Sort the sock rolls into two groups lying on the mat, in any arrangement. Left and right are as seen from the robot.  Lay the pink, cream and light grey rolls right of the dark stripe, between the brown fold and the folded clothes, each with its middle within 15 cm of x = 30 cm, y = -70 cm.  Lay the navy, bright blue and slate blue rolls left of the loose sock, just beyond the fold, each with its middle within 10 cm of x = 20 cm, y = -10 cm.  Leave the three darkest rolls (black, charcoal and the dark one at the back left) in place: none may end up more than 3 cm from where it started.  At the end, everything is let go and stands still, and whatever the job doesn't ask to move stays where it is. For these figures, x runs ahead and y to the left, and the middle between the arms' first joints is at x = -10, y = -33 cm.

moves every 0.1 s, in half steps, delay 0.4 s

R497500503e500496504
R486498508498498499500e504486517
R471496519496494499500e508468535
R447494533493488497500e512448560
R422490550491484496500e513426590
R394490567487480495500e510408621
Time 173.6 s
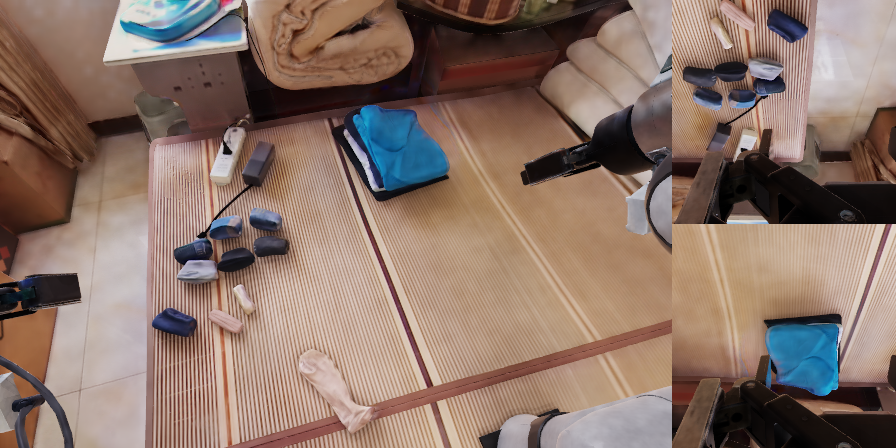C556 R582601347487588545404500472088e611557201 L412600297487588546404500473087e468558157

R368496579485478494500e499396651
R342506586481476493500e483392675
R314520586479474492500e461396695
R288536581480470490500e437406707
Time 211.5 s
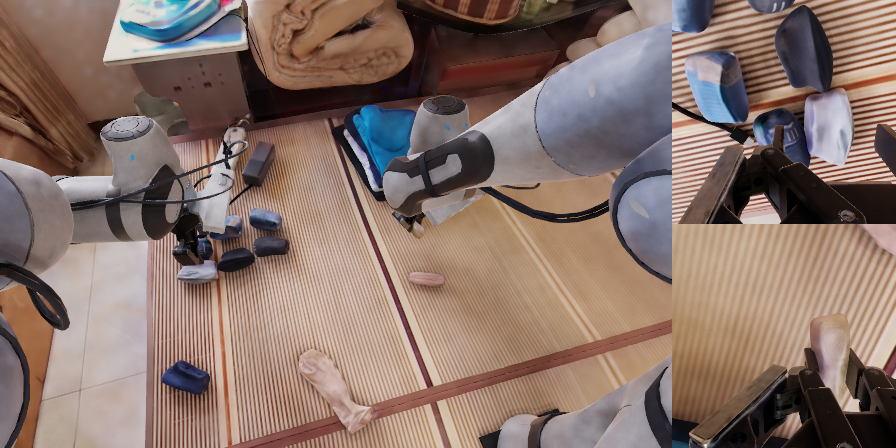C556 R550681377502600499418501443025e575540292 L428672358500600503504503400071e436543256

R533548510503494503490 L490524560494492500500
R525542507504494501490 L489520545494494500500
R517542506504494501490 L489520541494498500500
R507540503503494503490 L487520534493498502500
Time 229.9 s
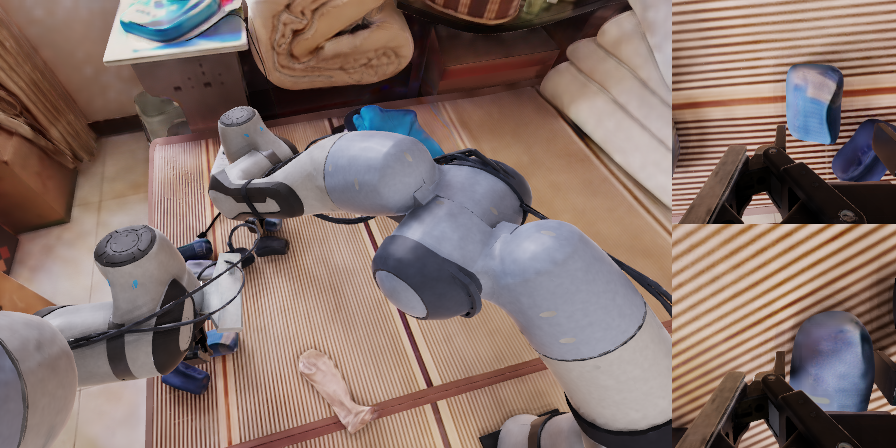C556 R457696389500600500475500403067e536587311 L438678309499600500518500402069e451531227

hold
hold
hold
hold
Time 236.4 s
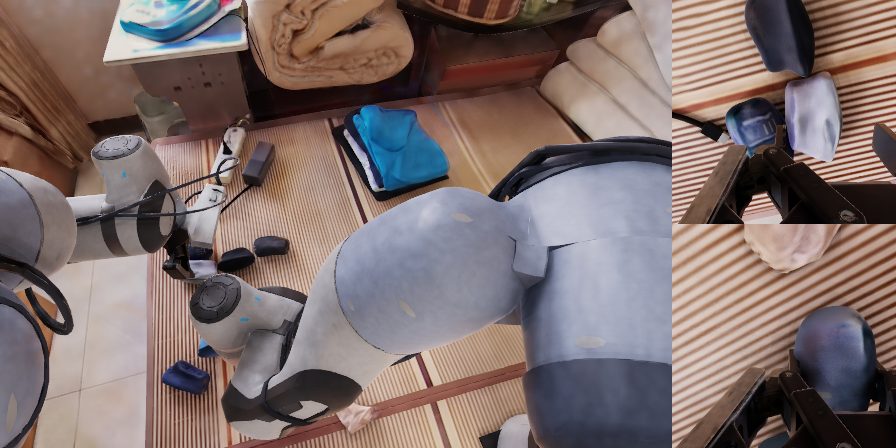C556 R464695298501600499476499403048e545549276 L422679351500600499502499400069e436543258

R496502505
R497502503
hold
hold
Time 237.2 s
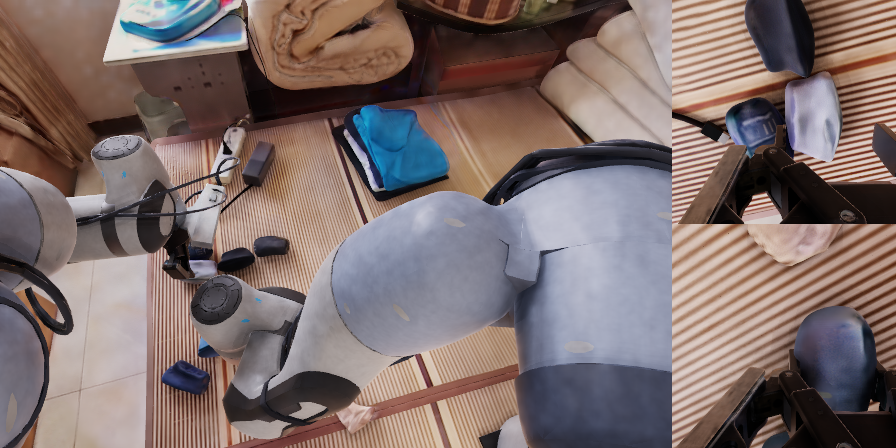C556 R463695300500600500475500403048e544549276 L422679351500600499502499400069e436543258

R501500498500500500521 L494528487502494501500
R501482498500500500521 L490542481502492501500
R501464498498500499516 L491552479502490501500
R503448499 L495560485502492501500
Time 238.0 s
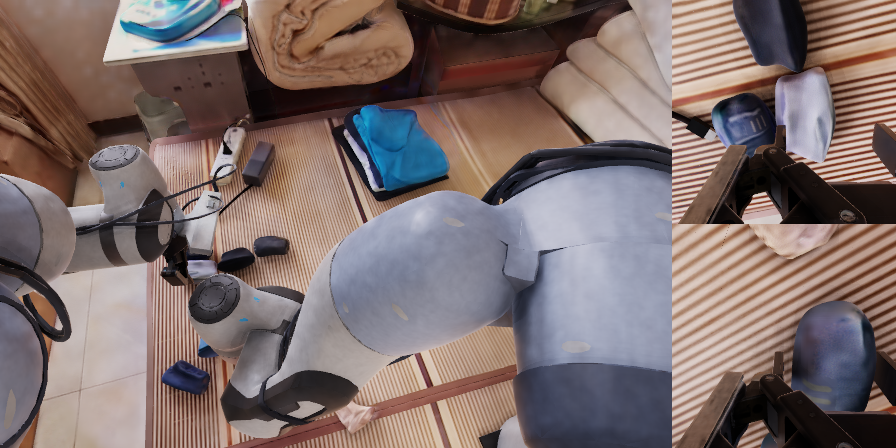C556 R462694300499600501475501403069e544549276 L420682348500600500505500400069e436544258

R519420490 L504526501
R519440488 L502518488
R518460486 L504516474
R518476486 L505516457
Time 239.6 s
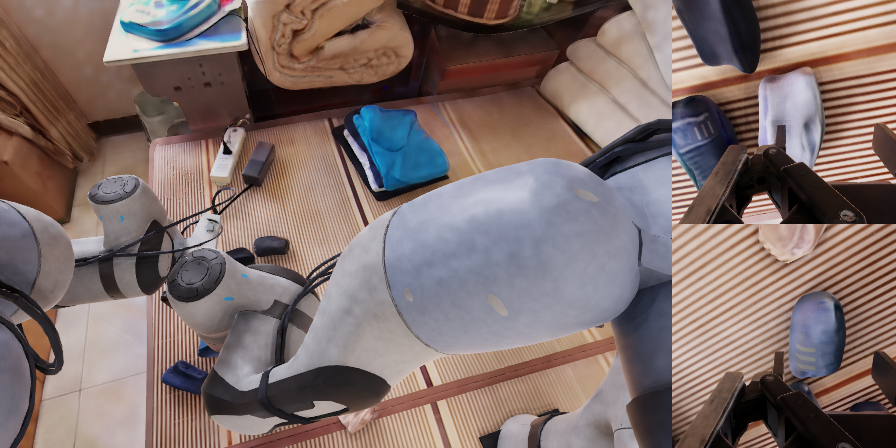C556 R463677300500600500474500404069e554542272 L420686339499600501506501400069e437541255

R494502500 L516488519
R495504502 L518488520
R495502502 L518490520
R495502502 L518490522
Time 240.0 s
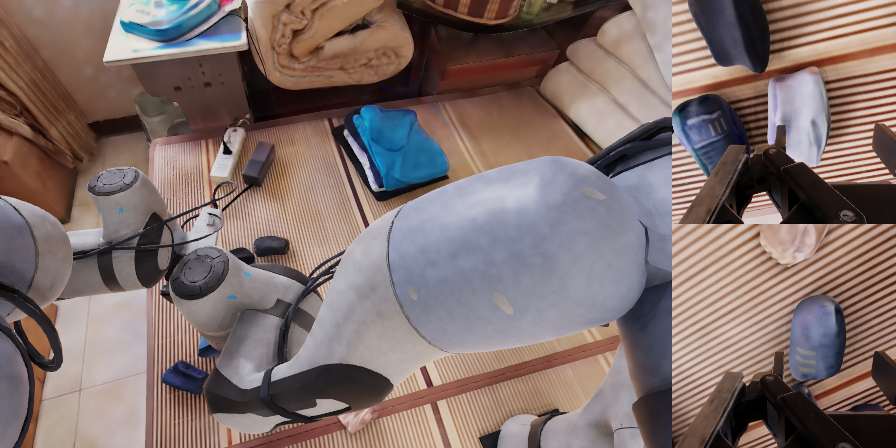C556 R464677300500600500475500403069e554542272 L421684341499600501505501400069e437541254

R495502502 L517494517
R495502502 L515498512
R495502502 L514500508
R495502502 L513502505
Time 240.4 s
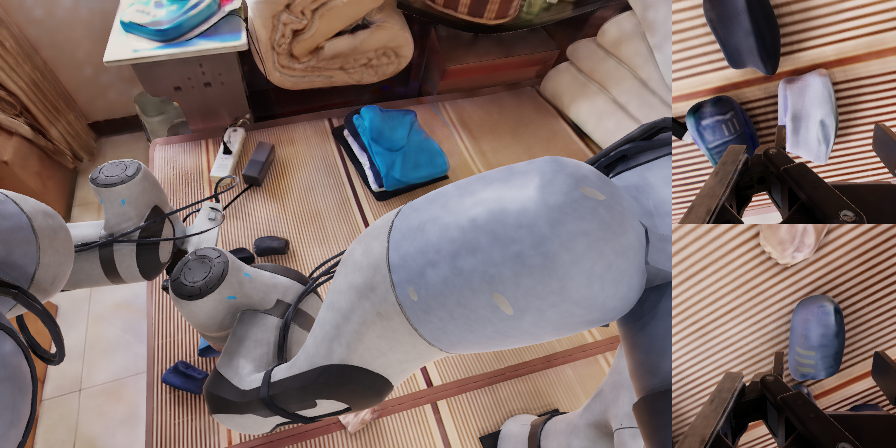C556 R464677299500600500475500403069e554542272 L421682343499600501505501400069e438541254

R495502502 L513502505
R495502502 L512502507
R495502502 L509504505
R495502502 L505504504
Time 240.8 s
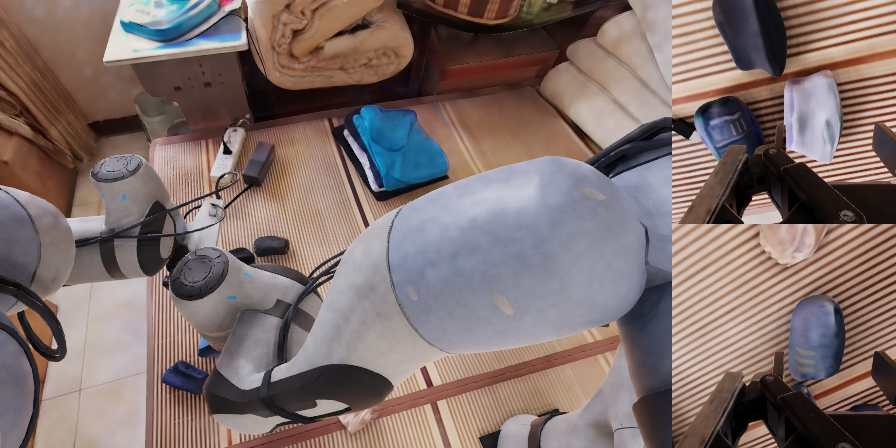C556 R464677299500600500475500403069e554542272 L422681344498600501505501400069e438541254

R495504502 L501506503
R497504501 L499506502
R497504501 L499506502
R497504501 L499504504
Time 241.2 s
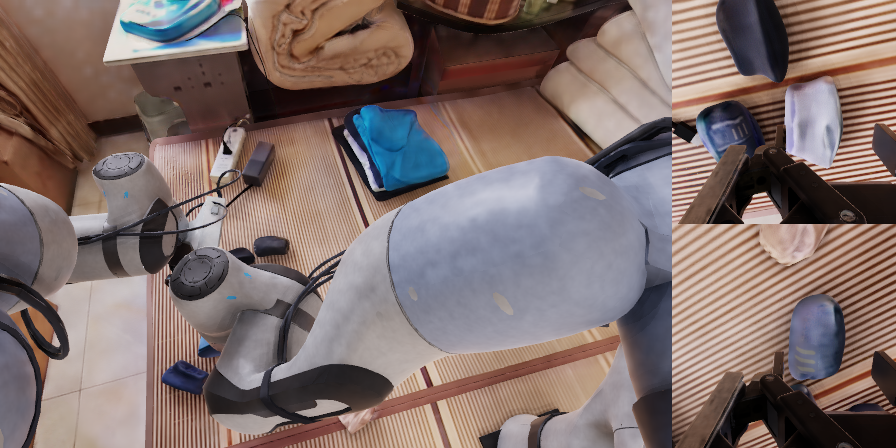C556 R464677300500600500475500403069e554542272 L423680344499600500506501400069e438541254

R497504501 L499504504
hold
hold
hold
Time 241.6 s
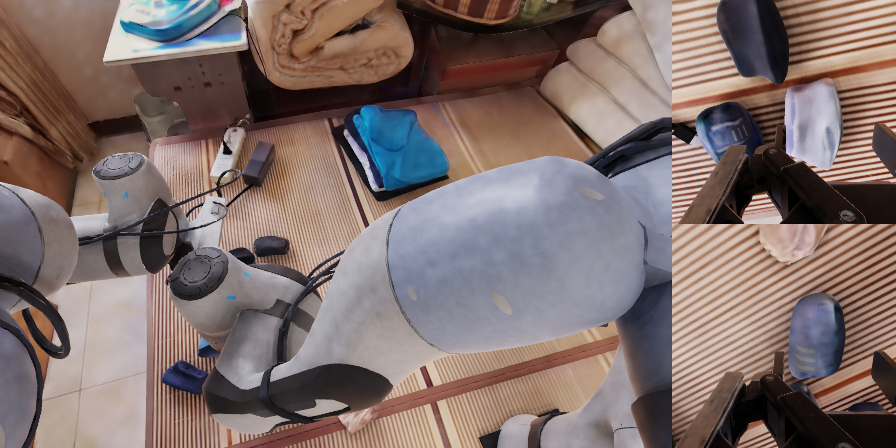C556 R463677300500600500475500403069e554542272 L423681344500600500507500400069e438541254

hold
hold
L491498501500504500500
L482500502500508500500
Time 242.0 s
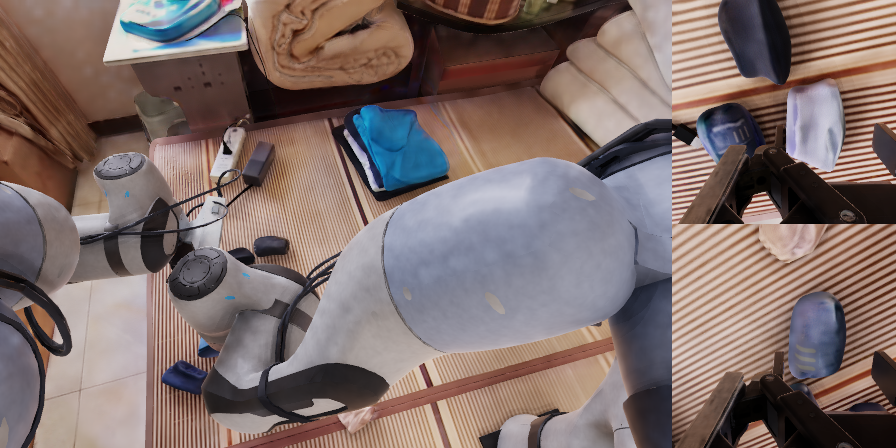C556 R463678300500600500475500403069e554542272 L423681345500600500507500400069e438542255

L481512506500508500500
L482526508
L485544507
L489554507
L489552507
L489544502
L490534498
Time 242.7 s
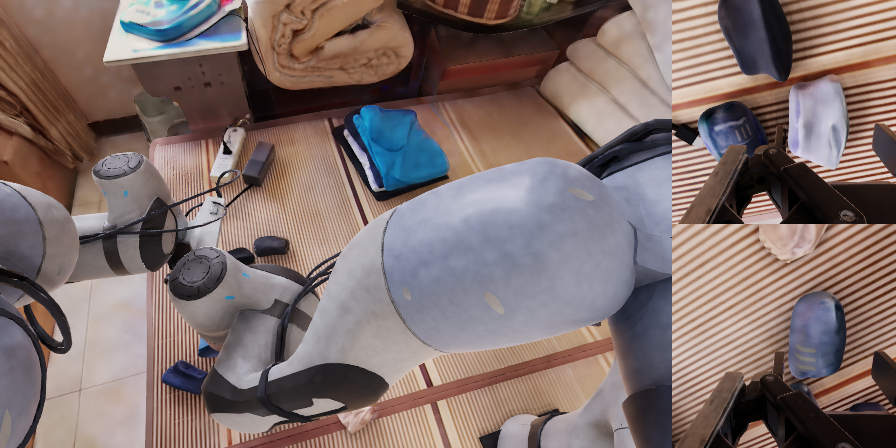C556 R463678300500600500475500403069e554542272 L422682345500600500505500400069e438542256

L489524496
L489518494
L489514494502504505500
L490514492502504505500
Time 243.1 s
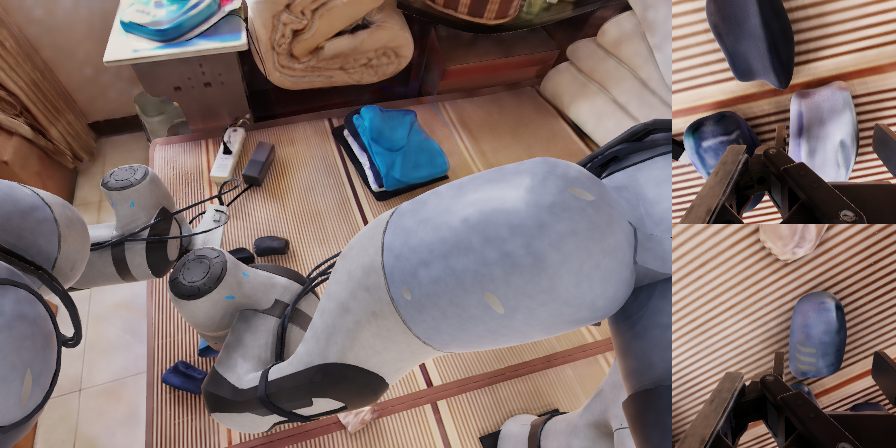C556 R463678300500600500475500403069e554542272 L422690345502600499505499400069e436545261

L491516490502504505500
L493518489500506504500
L493516489500506504500
L493510491502506505500
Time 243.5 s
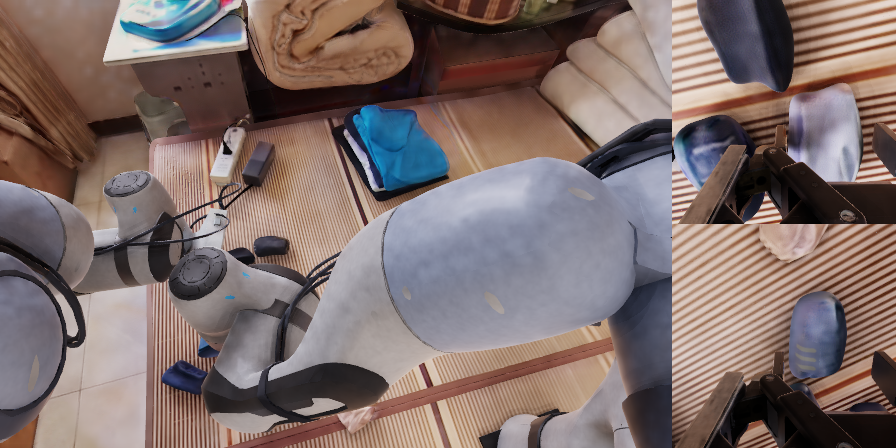C556 R463678300500600500475500403069e554542272 L422693345502600499506499400069e435547262

L491506495502506505500
L491502495502506505500
L492502493502506505500
L491502495502506505500
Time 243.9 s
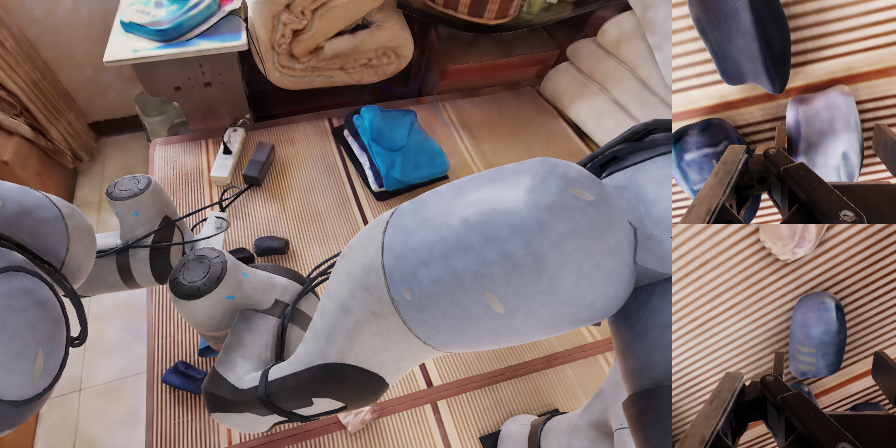C556 R463678300500600500475500403069e554542272 L422694345502600499506499400069e434547263

L494502493502504505500
L496500492
L498500493
L500496496
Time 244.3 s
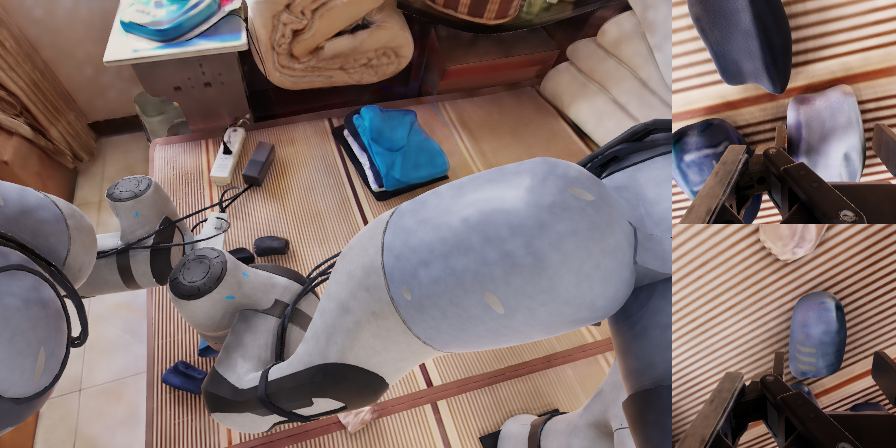C556 R463678300500600500475500403069e554542272 L422695345502600499506499400069e434548263

L501496498
L500494500
L500494500
L501494498
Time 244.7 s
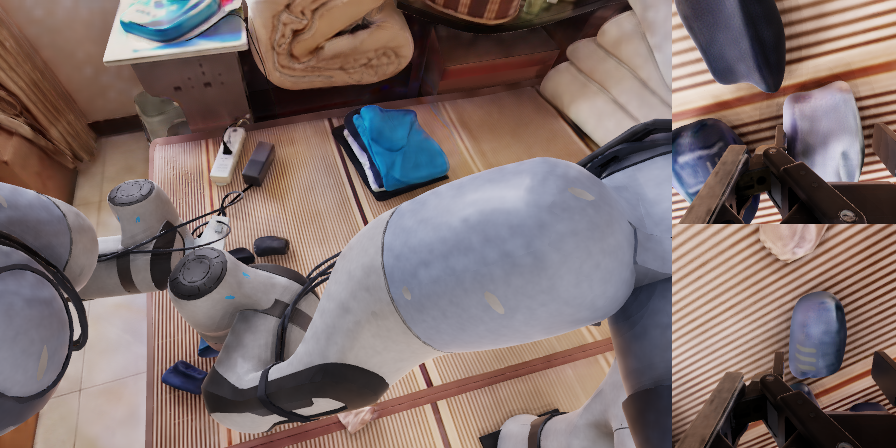C556 R463678300500600500475500403069e554542272 L421696344500600500503500400069e435548264

L501494498
L501494498
L501494498
L501494498
L499496497
L500498496
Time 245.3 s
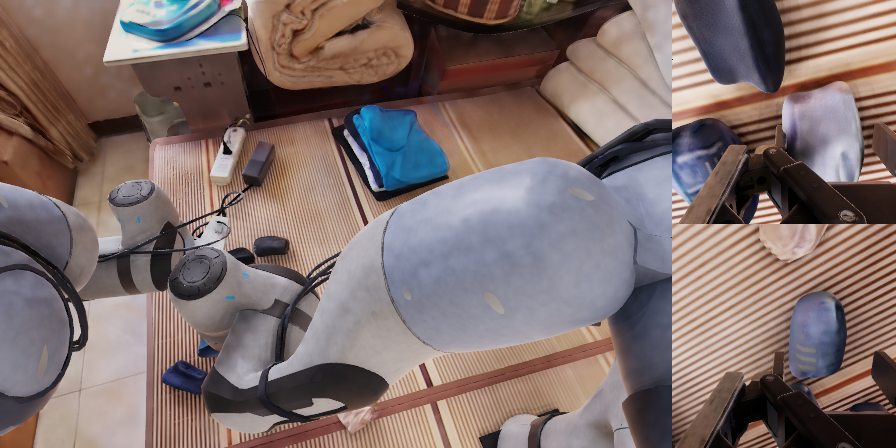C556 R463678300500600500475500403069e554542272 L421696344500600500504500400069e435548264

hold
hold
hold
hold
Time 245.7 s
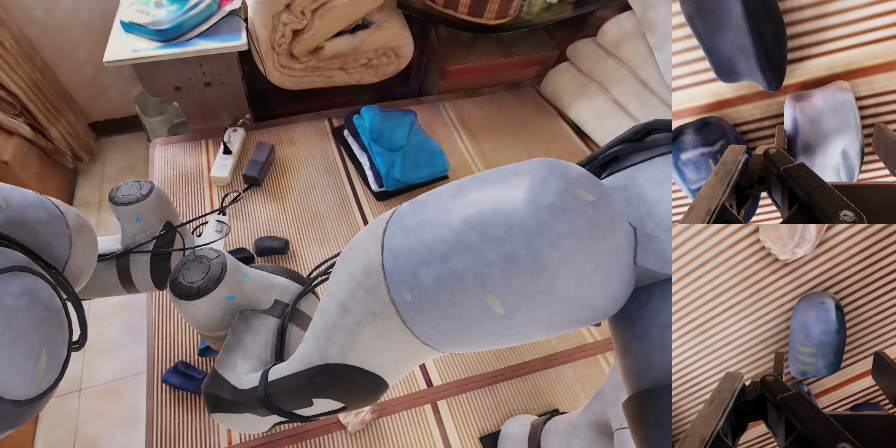C556 R463678300500600500475500403069e554542272 L421695344500600500504500400069e435547263

hold
L499500502498500499460
L500500500498500499460
L500500500498500499460
L499500502500500500460
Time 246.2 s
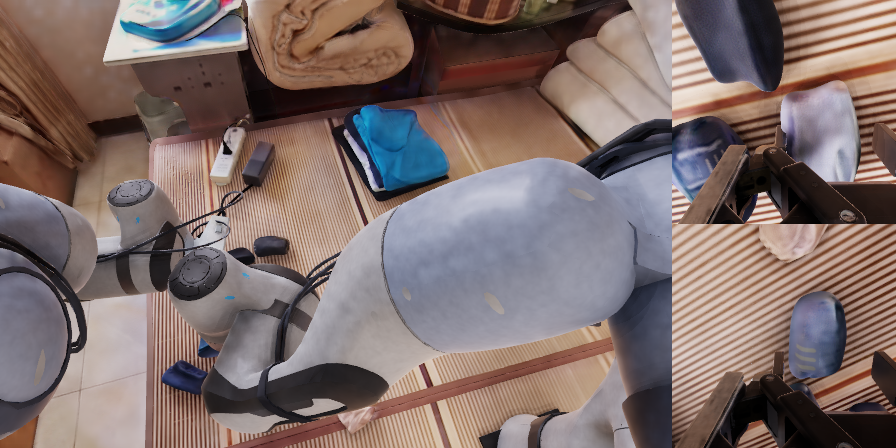C556 R463678300500600500475500403069e554542272 L421695344500600500504500400069e435547263

L502506501498502499460
L502506501500502500460
L501506503500502500460
L501506503500502500460
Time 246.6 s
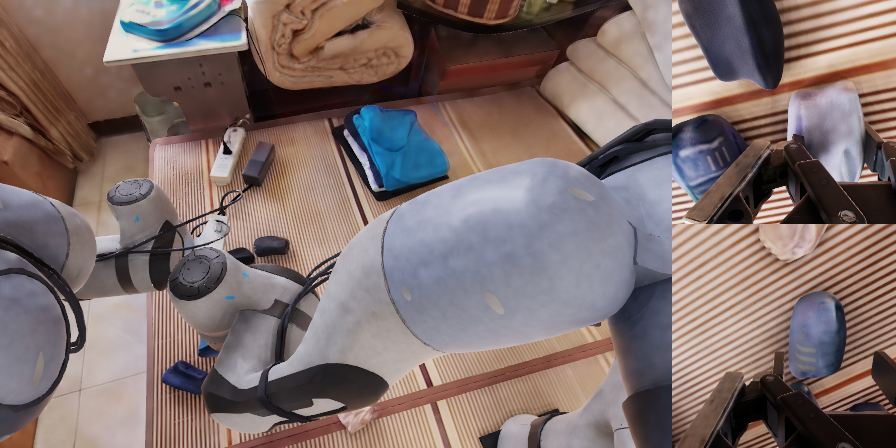C556 R463678300500600500475500403069e554542272 L421694344500600500504500400045e435547263

L500506504
L500506504
L499506504
L499506504
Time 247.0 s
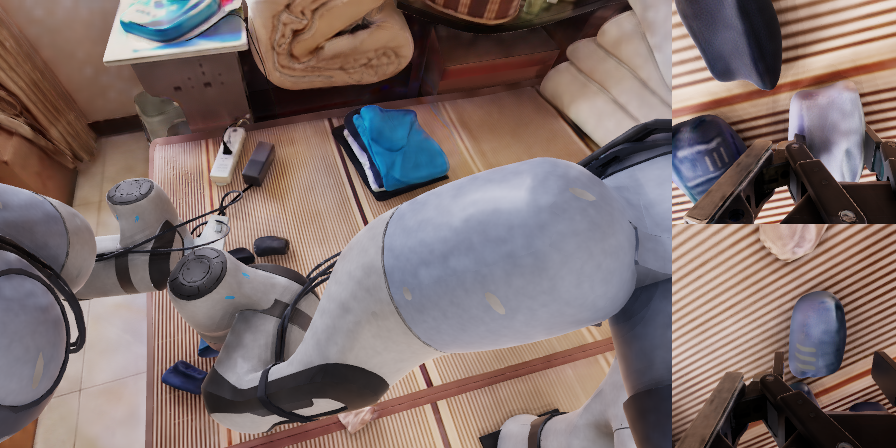C556 R463678300500600500475500403069e554542272 L421694343500600500504500400043e435547262

R528492506500504500519 L499476504
R554484516500508500519 L499448504
R578478521500510500519 L505422504
R592472524500512500506 L514396503
R596468523499512502500 L537392503501502498490
R597468521499512502500 L561396504501504496490
R596470523500512504500 L583418506501504496490
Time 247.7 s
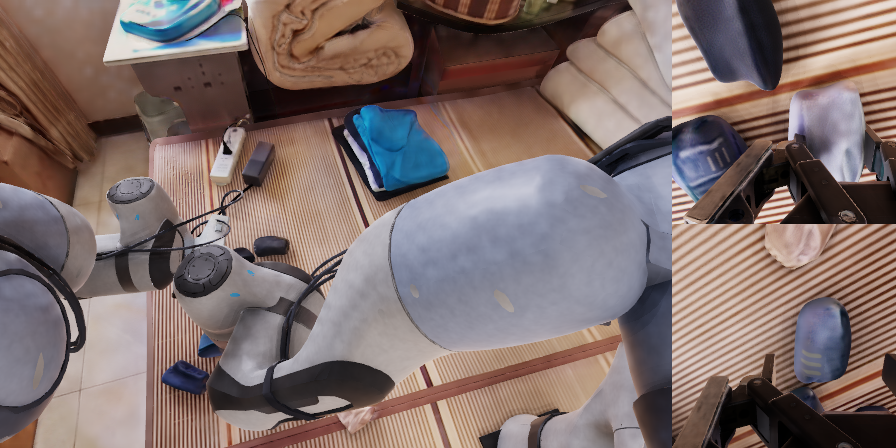C556 R465677301501600500474500404081e555542272 L421694344500600500504500400043e435547262

R594474523500512504500 L597440504502504494490
R593476524500512504500 L603462505500502494490
R592478524499512504500 L604474503500502494490
R591480526499510504500 L601480504
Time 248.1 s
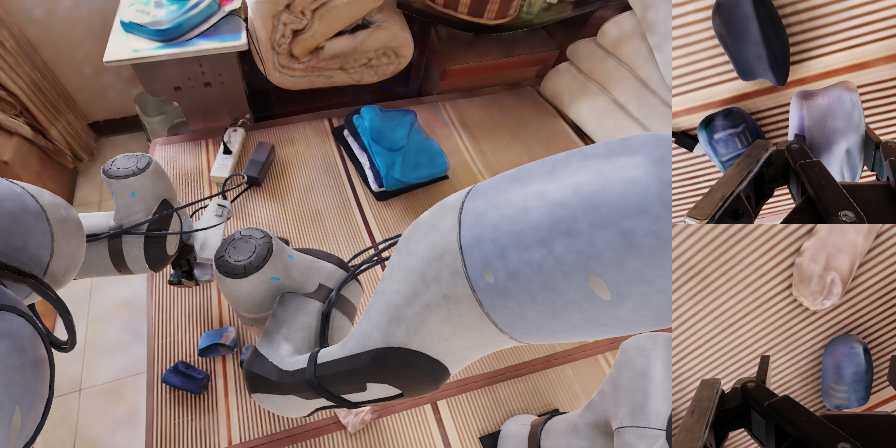C556 R479673305502600500467501406087e565536270 L424681346498600499500499400043e439542256

R590480527500510504500 L600480506500500496490
R590482527500510504500 L600480508500500496490
R590482527500512504500 L598482511500502496490
R590484527500512504500 L597482515500502496490
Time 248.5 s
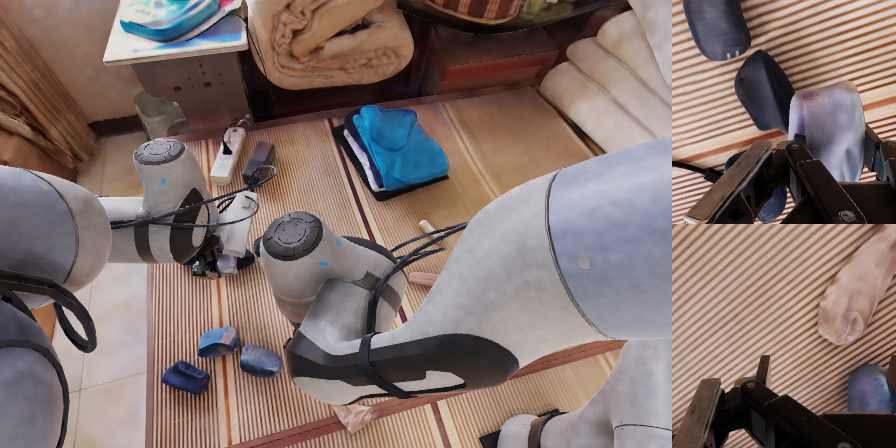C556 R493670309502600500461501408087e576533267 L438677348498600500495500400043e443540254

R591484530503510503500 L596484517499502497490
R591484530503510503500 L595488519499502497490
R592484533503510503500 L595492521499502497490
R594482535506510502500 L596496523499502497490
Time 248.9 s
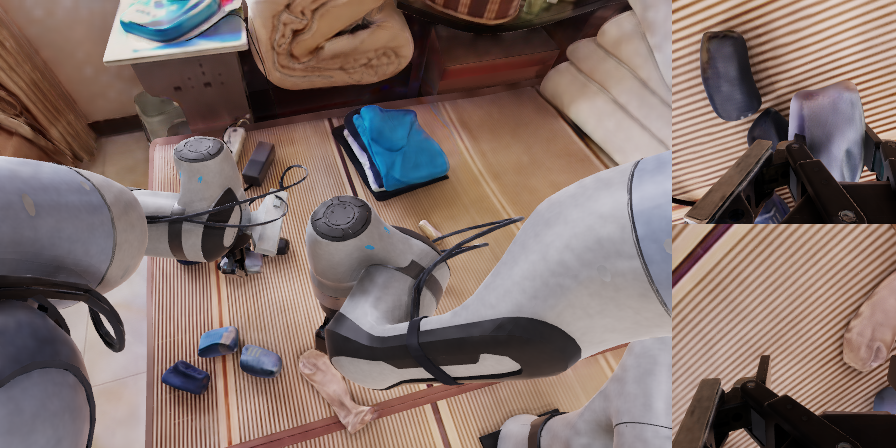C556 R506669312502600499455500410087e585531264 L453677349499600500492500400043e447540255

R597482537506508500500 L593498524499502497490
R599480537506508500500 L593498524498504499490
R599480537506508500500 L593498526
R602478536507508498500 L595498527498504499490
